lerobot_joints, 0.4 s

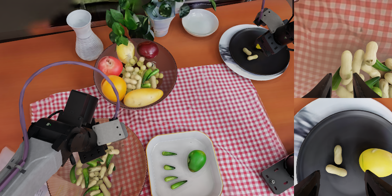R joints -26 101 66 -31 -12 -36, 377 -549 84, 45 0 -89, 18 -98 9, 53. L joints -44 121 91 -47 5 52, 319 75 64, 11 -23 -97, -99 9 -13, 24. Camera 117 25 698, 38 -19 -91, -45 -89 0
{"right_j1.pos": -26.3, "right_j2.pos": 101.1, "right_j3.pos": 66.2, "right_j4.pos": -30.8, "right_j5.pos": -11.7, "right_j6.pos": -35.7, "right_grip.pos": 59, "left_j1.pos": -43.6, "left_j2.pos": 120.7, "left_j3.pos": 91.4, "left_j4.pos": -47.1, "left_j5.pos": 5.5, "left_j6.pos": 51.9, "left_grip.pos": 27}

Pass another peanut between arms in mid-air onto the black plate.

{"right_j1.pos": -26.3, "right_j2.pos": 101.1, "right_j3.pos": 66.2, "right_j4.pos": -30.8, "right_j5.pos": -11.7, "right_j6.pos": -35.7, "right_grip.pos": 58, "left_j1.pos": -43.5, "left_j2.pos": 123.8, "left_j3.pos": 92.2, "left_j4.pos": -47.6, "left_j5.pos": 5.6, "left_j6.pos": 52.1, "left_grip.pos": 26}
